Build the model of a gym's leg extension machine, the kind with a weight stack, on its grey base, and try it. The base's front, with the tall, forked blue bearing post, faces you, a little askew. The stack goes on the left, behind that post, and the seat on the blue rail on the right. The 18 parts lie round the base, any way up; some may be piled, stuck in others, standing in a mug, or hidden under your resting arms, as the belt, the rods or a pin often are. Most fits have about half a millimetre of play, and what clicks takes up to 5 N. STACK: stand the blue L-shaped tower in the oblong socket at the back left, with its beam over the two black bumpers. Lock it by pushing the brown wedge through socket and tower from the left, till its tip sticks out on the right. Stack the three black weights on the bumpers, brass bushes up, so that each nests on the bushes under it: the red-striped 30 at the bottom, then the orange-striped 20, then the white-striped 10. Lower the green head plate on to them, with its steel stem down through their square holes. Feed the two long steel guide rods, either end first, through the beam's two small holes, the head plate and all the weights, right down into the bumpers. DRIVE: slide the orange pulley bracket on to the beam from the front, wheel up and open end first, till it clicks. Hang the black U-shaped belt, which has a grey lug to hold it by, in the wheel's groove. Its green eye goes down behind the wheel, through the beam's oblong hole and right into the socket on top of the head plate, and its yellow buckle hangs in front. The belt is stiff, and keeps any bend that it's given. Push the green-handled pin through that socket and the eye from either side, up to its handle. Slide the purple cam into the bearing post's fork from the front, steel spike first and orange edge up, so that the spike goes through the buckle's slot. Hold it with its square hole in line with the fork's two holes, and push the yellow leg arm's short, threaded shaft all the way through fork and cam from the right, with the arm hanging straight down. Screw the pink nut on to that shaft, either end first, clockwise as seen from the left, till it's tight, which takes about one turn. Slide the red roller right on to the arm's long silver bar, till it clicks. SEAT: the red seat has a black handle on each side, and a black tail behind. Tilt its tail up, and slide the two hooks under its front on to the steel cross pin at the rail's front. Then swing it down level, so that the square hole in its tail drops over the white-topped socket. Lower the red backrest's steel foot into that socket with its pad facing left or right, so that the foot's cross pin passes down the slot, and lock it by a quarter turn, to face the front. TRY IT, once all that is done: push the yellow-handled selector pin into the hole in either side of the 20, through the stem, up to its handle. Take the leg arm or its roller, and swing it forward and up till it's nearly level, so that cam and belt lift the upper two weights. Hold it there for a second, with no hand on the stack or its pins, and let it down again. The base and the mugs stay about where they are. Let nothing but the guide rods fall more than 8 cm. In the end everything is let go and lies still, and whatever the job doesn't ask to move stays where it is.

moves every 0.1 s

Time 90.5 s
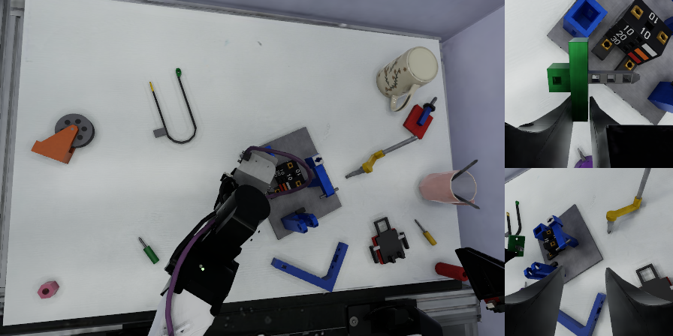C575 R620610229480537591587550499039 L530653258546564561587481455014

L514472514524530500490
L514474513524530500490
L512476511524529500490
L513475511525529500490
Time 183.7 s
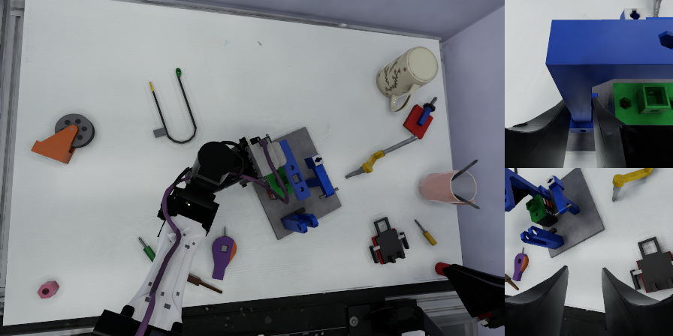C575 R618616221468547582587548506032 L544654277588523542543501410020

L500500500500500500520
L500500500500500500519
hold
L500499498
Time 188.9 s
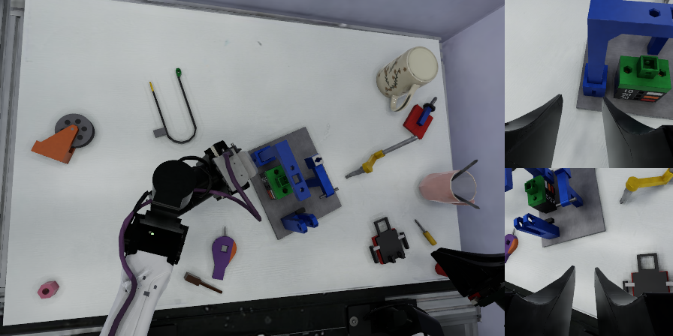C575 R614619229456552573589538526018 L527644272582523553554500416039

R495518536504491489500 L473468490494486497500
R489518538505491490500 L470466488494485496500
R485519539506492490500 L470465485494484496500
R482518538506492490500 L471469484494485496500
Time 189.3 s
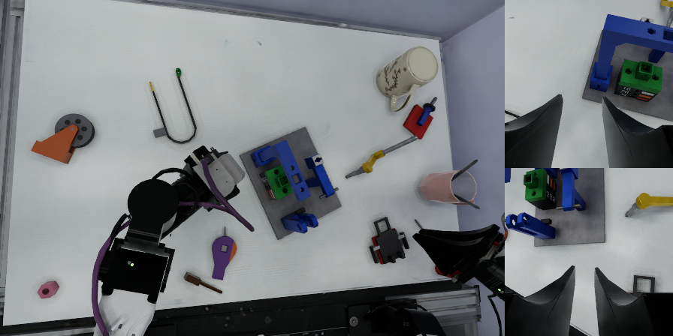C575 R607624237449554567586530541018 L519633268575522563565496424039

R477517536508492491500 L470471482494485495500
R474515534509493492500 L470475480494484495500
R471515532509493493500 L469478478493484495500
R467513528510494494500 L470479476494484494500
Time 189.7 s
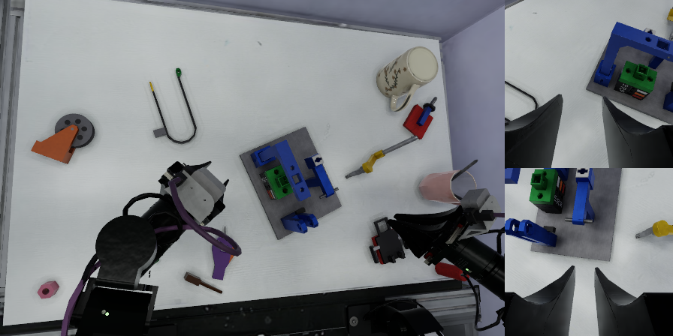C575 R596628243444554562581521554018 L511624262566521572575492434039

R466513526511494495500 L469480475494484494500
R464513522511495496500 L470483474494484494500
R463511518511495497500 L473488475494485494500
R461508516511496498500 L476492477495486494500
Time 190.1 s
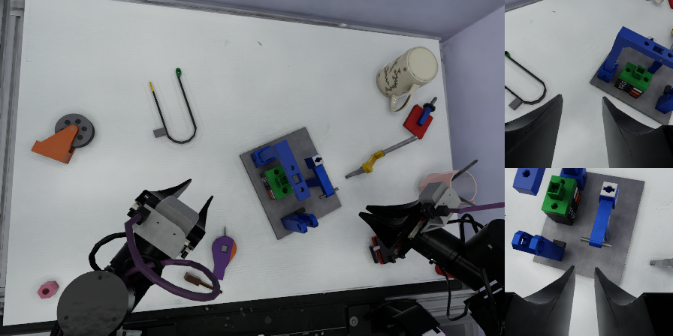C575 R583632246439553559575514565018 L503616255557519580582488445039

R461509514511496499500 L478496479495487495500
R461510509510496500500 L482498484495489495500
R461510506510496501500 L486498488496491496500
R460508504510496501500 L489499491497493496500
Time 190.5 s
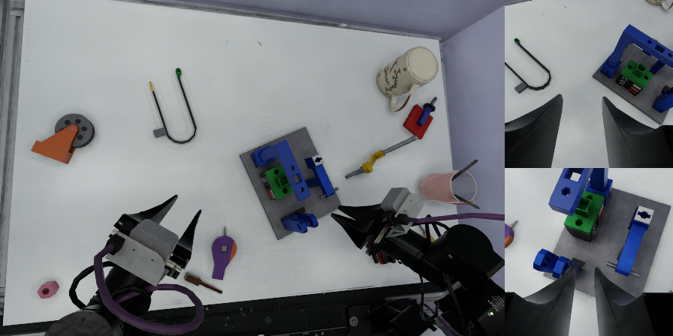C575 R569635246434550555568508573018 L499615249550520584587484453039

R460507500510496502500 L492501494497495497500
R460507498510497503500 L494500496498496497500
R462507495509497503500 L496499498499498498500
R462508493509498504500 L497498499
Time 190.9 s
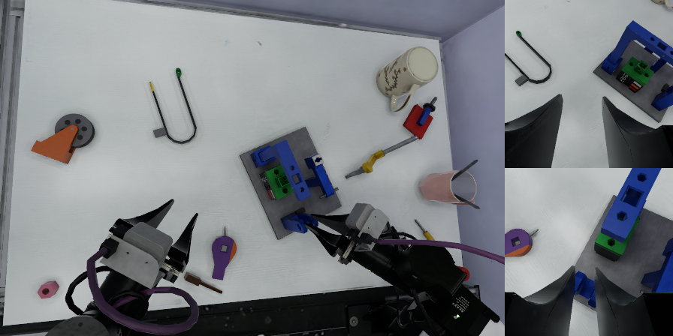C575 R555637241428546551560504580018 L498616248548522585588482455039

R463508491508498504500 L497497500
R464510490507498504500 L498496500
R466511488507499505500 L499496500
R467513486506500505500 L499497500
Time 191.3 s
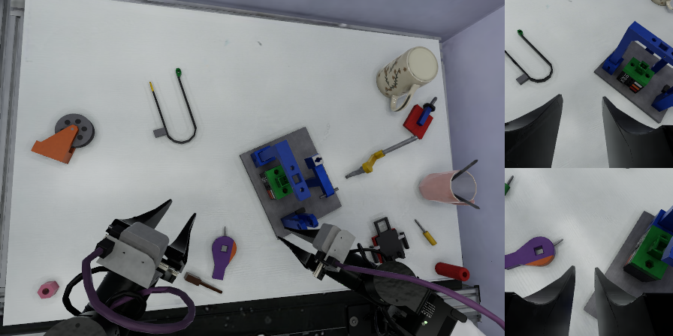C575 R543641234423543547553501585018 L497615248547522586588481456039

R468514484506500505500 L500497500
R470515483505501505500
R471516483504502506500
R474517482504503506500
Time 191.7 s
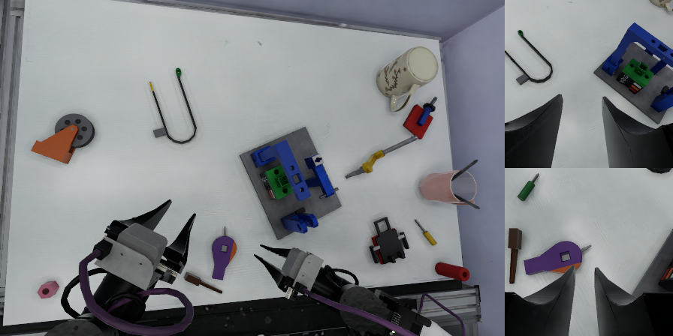C575 R534646226420541544548500588018 L497615248547521586588481457039

R476519481503503505500
R478519480503504505500
R480519480503504506500
R483521478502505506500
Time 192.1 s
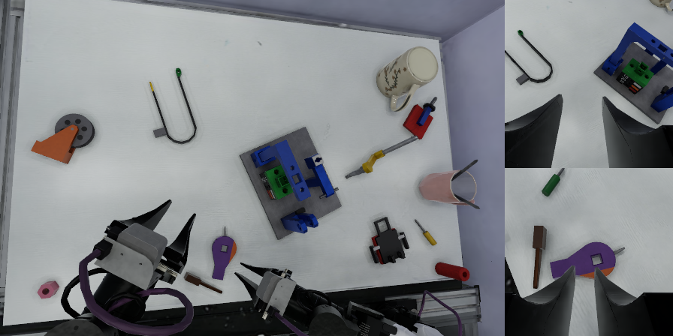C575 R525654215419541541545499589018 L497615248547521586588481457039

R486522477502505506500
R489519479502505506500
R493511488502505506500
R496507492502506506500
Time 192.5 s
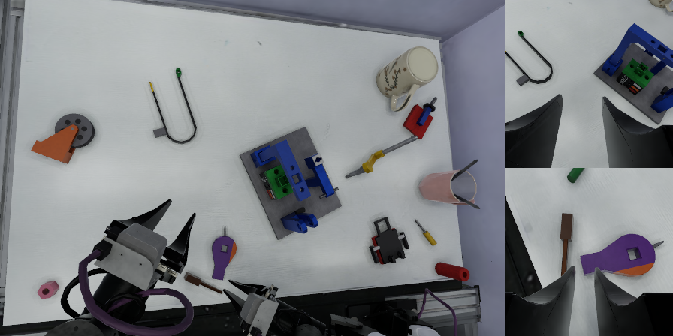C575 R520661206418540540544499590018 L497615248547521586588481457039

R498505494502506506500
R499508492501505505500
R501510492501504504500
R503509496501505504500
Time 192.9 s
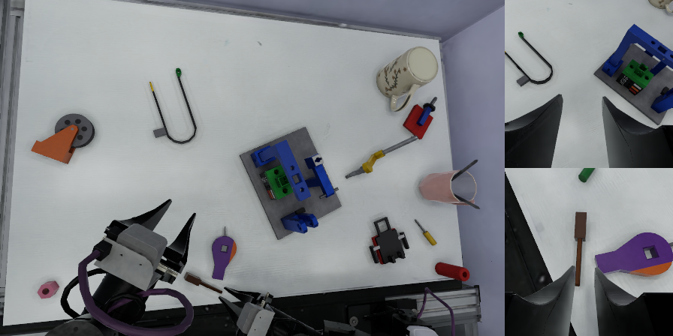C575 R519663202417538541544500590018 L497615248547520586588481457039

R504506499501505504500
R504504499501505504500
R504504499501504503500
R504506498501504503500
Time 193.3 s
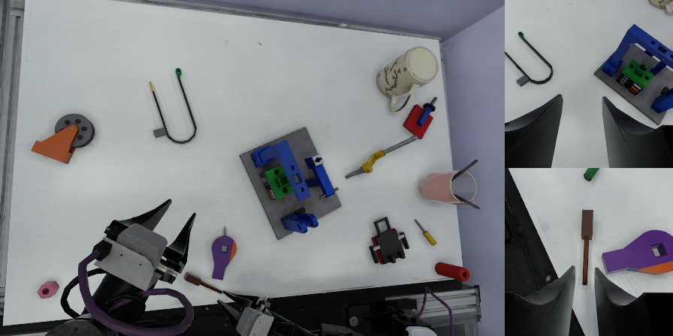C575 R518664200417536541544500590018 L497615248547520586588481457039

R504508498501504502500
R505507500501504502500
R506505502501504502500
R506502504500504502500
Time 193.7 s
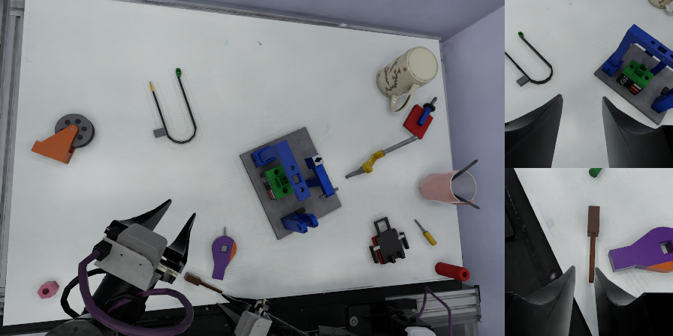C575 R518665198416536541544500590018 L497615248547520586588481457039

R506502505500504502500
R506502505500504502500
R506502505501503502500
R505502504501503501500
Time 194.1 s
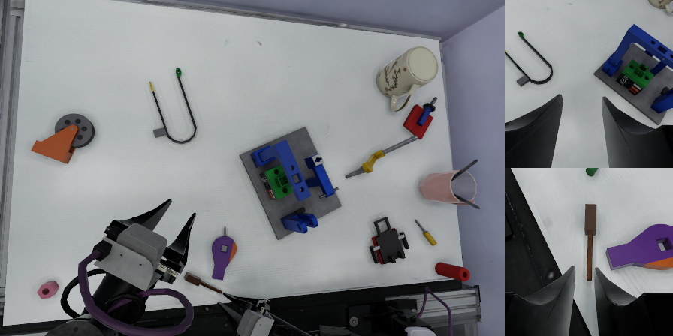C575 R519666199417536543546500589018 L497615248547520586588481457039

R503501503
R501500502
hold
hold
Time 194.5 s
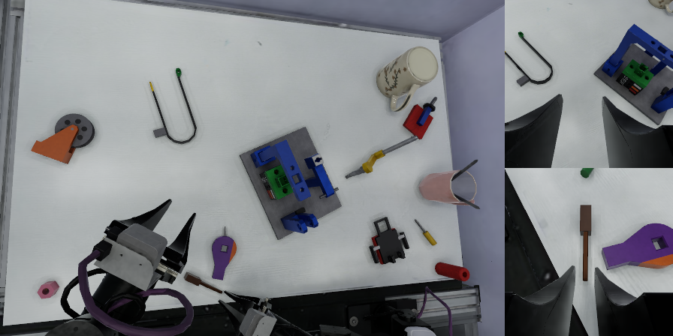C575 R519666199417534545548500588018 L497615248547520586588481457039

hold
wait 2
R495504503
R489508507
R485510510
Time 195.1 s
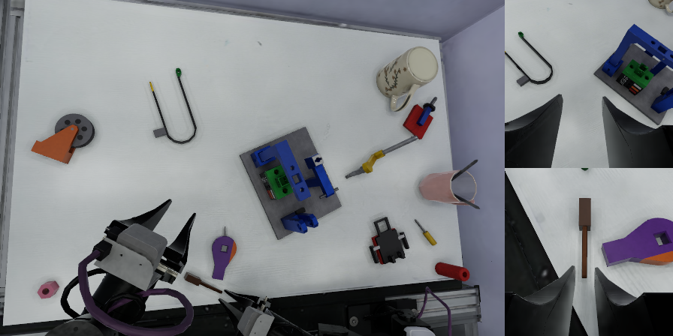C575 R519670200418537545548499588018 L497615248547520586588481457039

R480504510
R477493510500499505500
R477489508500498505500
R480491507500498504500
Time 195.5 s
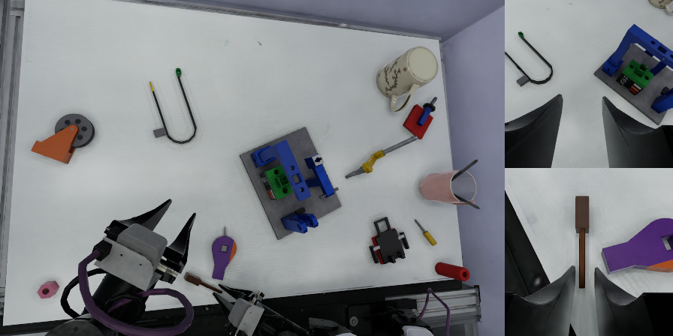C575 R516672202419538545548500588018 L497615248547520586588481457039

R481492507501498504500
R483493506501498503500
R484494506501498503500
R485495507
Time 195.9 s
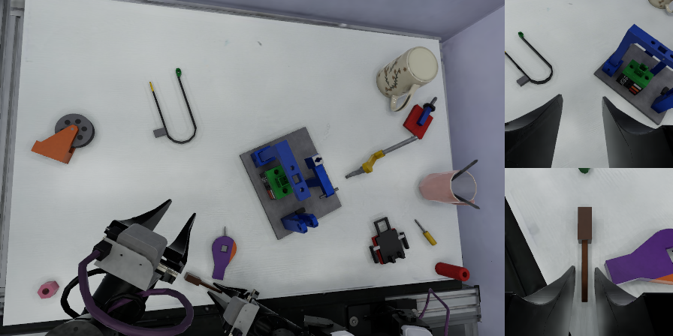C575 R513672203418536545548501588018 L497615248547520586588481457039

R487496507
R489496506
R491496504
R492496503
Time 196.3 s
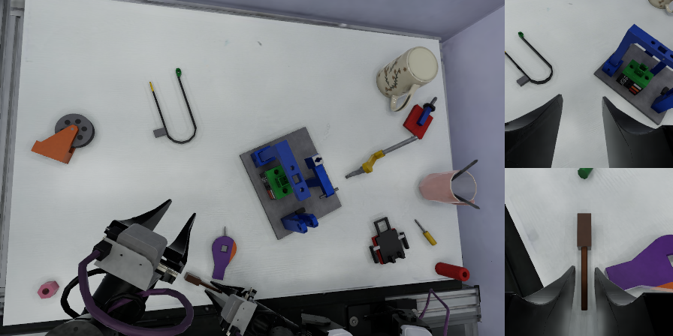C575 R512672203418535545548502588018 L497615248547520586588481457039

R493496503
R493496503
R494496503
R496497502
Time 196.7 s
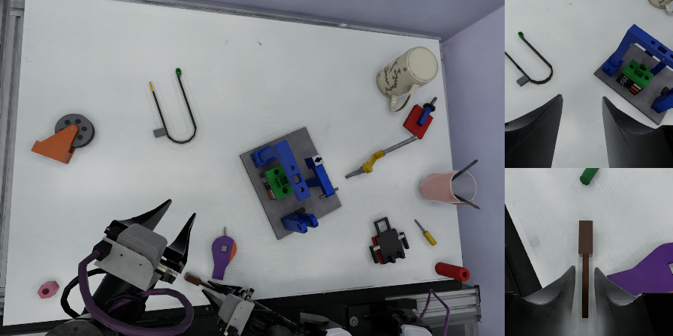C575 R510671204417534544547502588018 L497615248547520586588481457039

hold
hold
hold
hold
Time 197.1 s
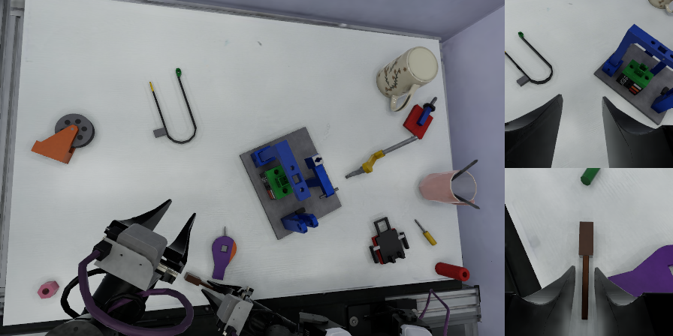C575 R510672204417535543546501589018 L497615248547520586588481457039

hold
R500499500500501500481
R500499500500501500481
R500498500500501500489
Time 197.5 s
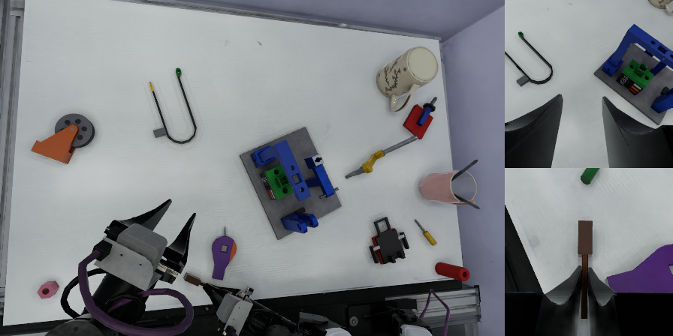C575 R510672204417535543546500589006 L497615248547520586588481457039

R500498500500501501494
R500498501500501501494
R500499501500501501494
R500498501
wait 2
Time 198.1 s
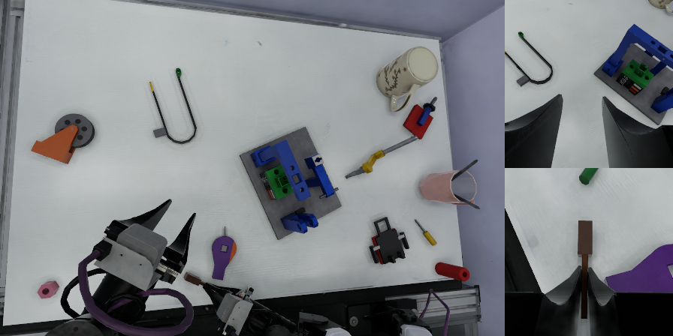C575 R510672204417535544547500588006 L497615248547520586588481457039

hold
hold
hold
R500490500 L504503498501504503493
R500482499 L508507497502508507493
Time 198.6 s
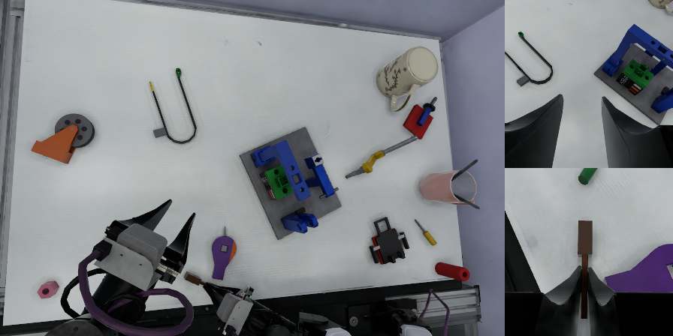C575 R510672204418535544547500588006 L497615248547520586588482456035

R502470498501499500494 L512511494504513512494
R502460498502499500494 L516514492505518516500
R509453497506497499494 L518515490506520517500
R516455495510496496494 L517516490506520517500
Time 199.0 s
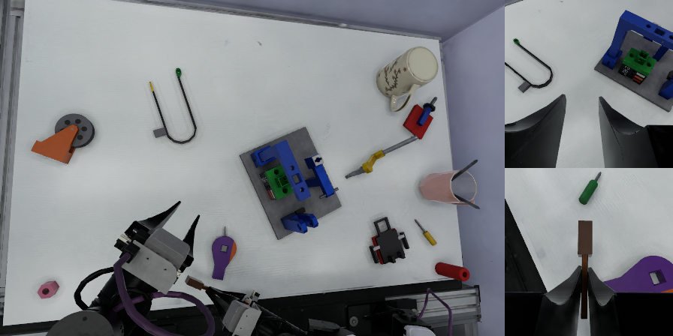C575 R511660205417532545547499588006 L500617247555523580583495445032

R521465494512495494494 L515514489505517515500
R528473495515493490494 L514515488506518514500
R536482499518492487494 L515514487507519514500
R536493501516493485494 L513513489505517512500
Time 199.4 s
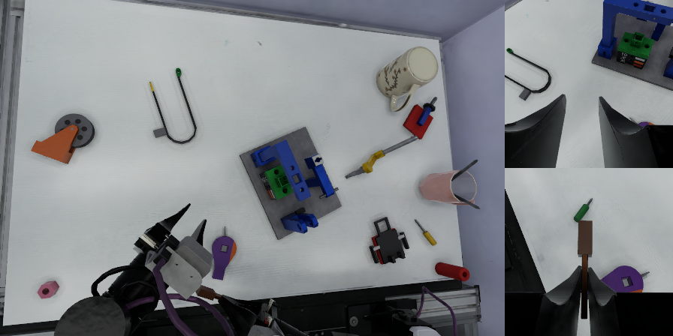C575 R517646204415527545543487589006 L504621246563526573574509433032

R536497510518491484495 L515514487506519513500
R535501519519489482494 L516514486507521513500
R537508528520487480494 L518514484509523514500
R537510531519485479494 L518515483510524514500
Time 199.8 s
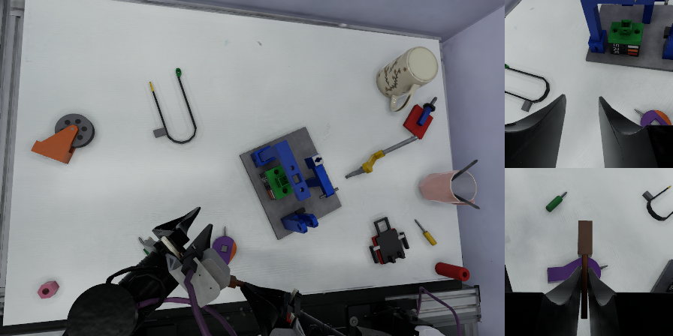C575 R527641212416528546536467587006 L508623244571529564560522423032

R526511519514485483495 L515513485507519510500
R524511515514483485494 L514512485507519509500
R524510514515482487494 L514512485507520509500
R523509512514483489494 L514511485507518508500
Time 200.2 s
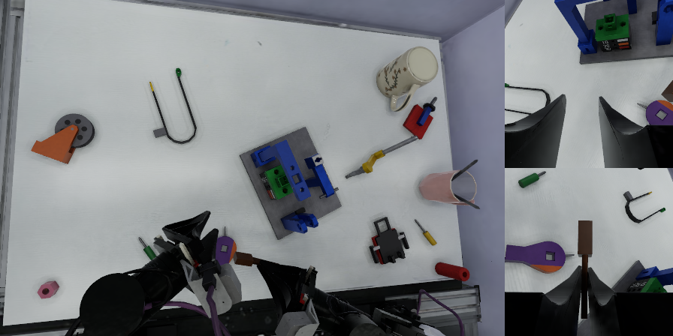C575 R534640222415531543524451584006 L511626241578531555545534417032

R523499516516485493494 L515512483508520508500
R519494513516485496495 L515510482509521507500
R515496508513486497494 L513509483507518506500
R511496505512489499495 L514510482508520506500
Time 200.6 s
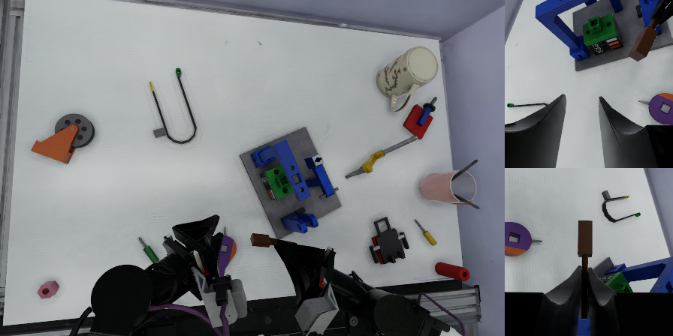C575 R541637230414528542518439578006 L514627239583532546529545415032

R506495501510489501495 L516511479509522506500
R503498497508491501494 L518511477511525506500
R501498496505493501494 L518511476510524505500
R499499494504494501494 L515509479508521504500
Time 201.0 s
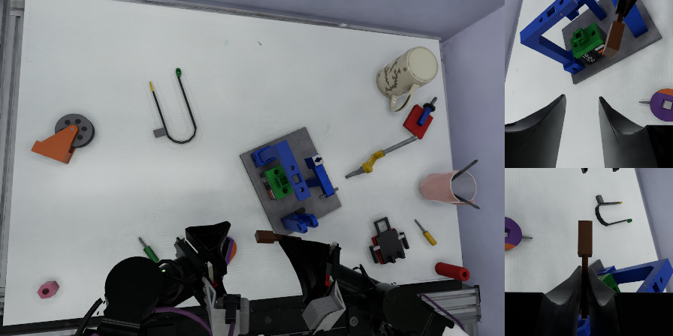C575 R542636231412526539514435574006 L519629236588533534511555417032

R499501493502495501494 L512507480507518503500
R499502493502495501494 L510507482506516502500
R499502494501496501494 L510505481505516501500
R499502495501497501494 L510506481504515501500
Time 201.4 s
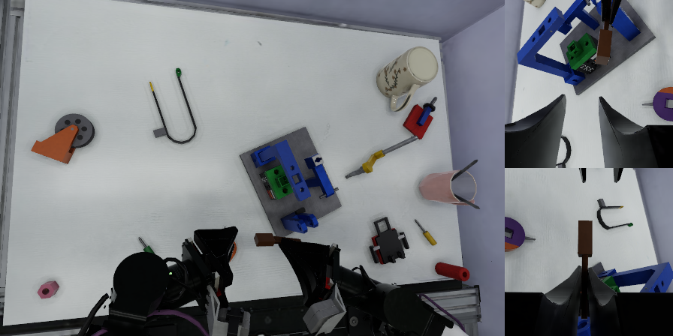C575 R542636230411525537512434574006 L521630234591533527501562422032

R499500497 L509507481503514501500
L509506482503514500500
L507505484501511500500
L505506486499509500500
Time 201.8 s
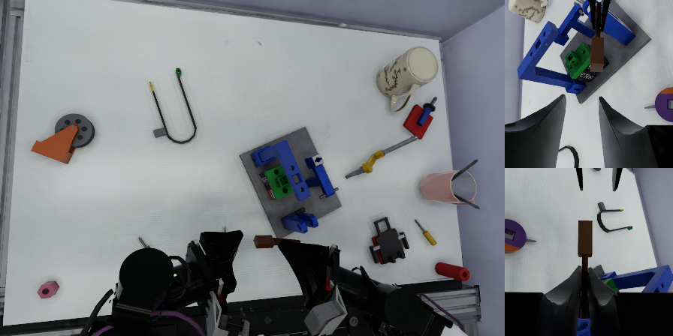C575 R542636230410524536512433574006 L523630232592532520492568427032

L504505487497506500500
L503505488496505499500
L503505488496505499500
L502505489496504499500
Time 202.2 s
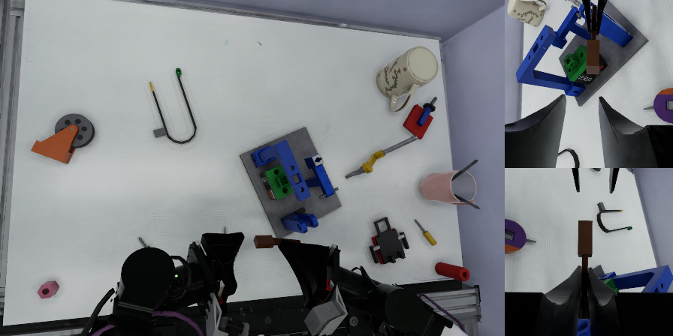C575 R542636230410524536512433574006 L523631231593532518491568427032

L502504490496504500500
L501502493497503500500
L501501496
hold
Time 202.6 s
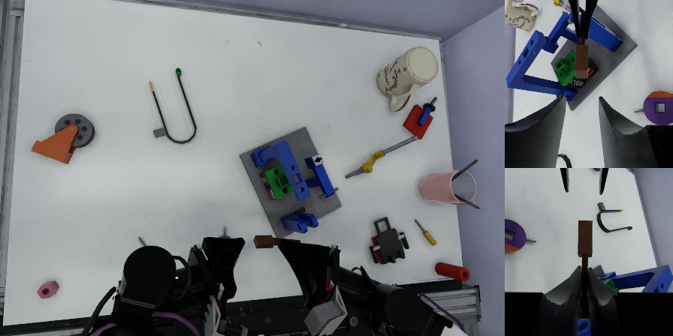C575 R542636230410524536512433574006 L524632228593533514488565425032

L500498501
L500497502
L500497502
L500497502
L500497502
L500497502
L500497502
L500497502
L506499503
L513501504
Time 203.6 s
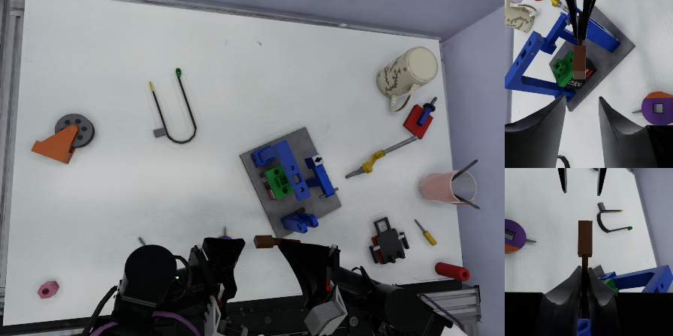C575 R542636230410524536512433574006 L525632228594533512487565425032

L518503505
L518505508
L512506509501496499500
L509507509501496500500
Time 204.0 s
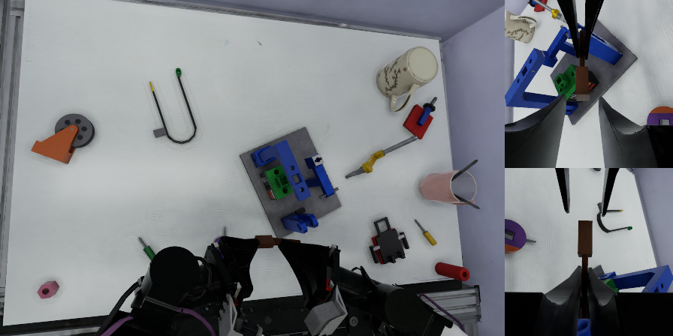C575 R542636230410524536512433574006 L531632228594532510486566426032

L507509508500495500500
L507510507499496501500
L506510506499496501500
L505511506499496501500
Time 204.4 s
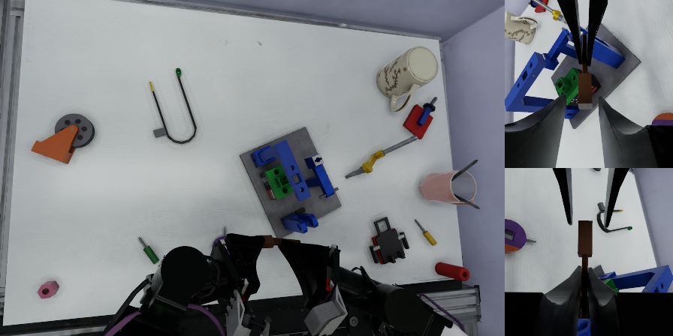C575 R542636230410524536512433574006 L533633229594532510486566426032

L505510505500496500500
L504510505500496500500
L501509504500496501500
L499508504499496501500
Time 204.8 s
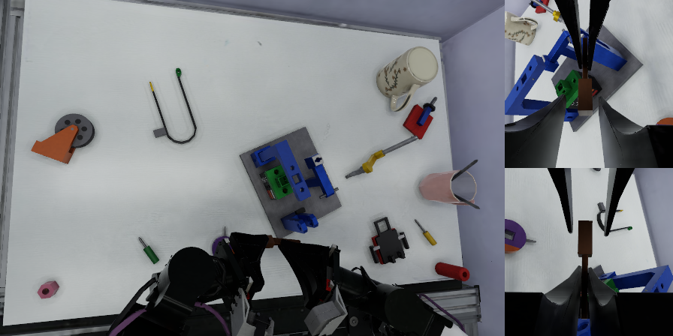C575 R542636230410524536512433574006 L535633229594532511486566426032

L498508504499496501500
L499507503499497501500
L499507503499497501500
L499507502
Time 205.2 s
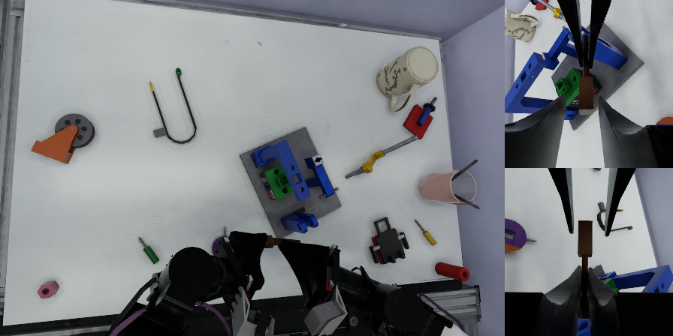C575 R542636230410524536512433574006 L535634230594532512487566426032

L499505501
L499503501
hold
hold
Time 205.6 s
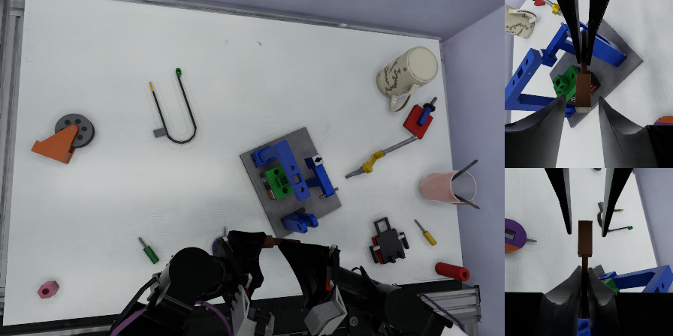C575 R542636230410524536512434574006 L534635230594533514488565425032

hold
hold
L500500499500500500468
L500500499500500500468
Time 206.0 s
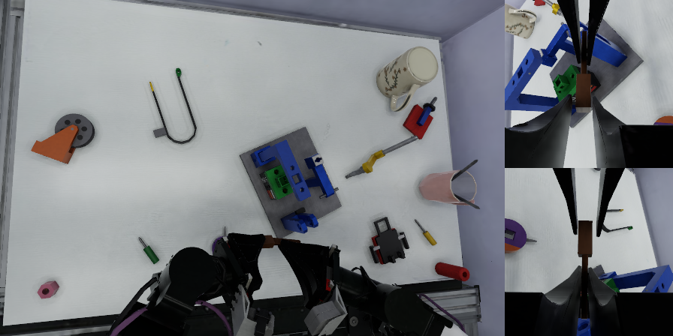C575 R542636230410524536512433574006 L534635230594533513488565425017

L500500499500500500480
L500499500501500500487
L500499500501500500487
L500499500500500500487
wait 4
R500501500500500500514
R500501500500500500513
